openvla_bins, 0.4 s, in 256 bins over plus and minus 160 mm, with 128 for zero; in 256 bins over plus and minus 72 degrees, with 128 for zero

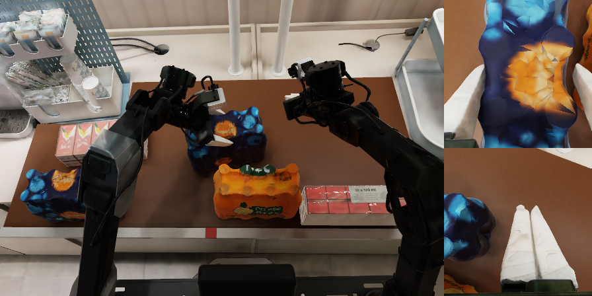R 172 -127 823, -27 -30 92, 92 -37 14, 0. L 4 -53 849, 73 18 66, 20 86 -46, 85. Camera 908, -6 -47 -88

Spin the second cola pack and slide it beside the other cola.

128 128 128 128 128 128 0 108 137 123 118 94 112 116
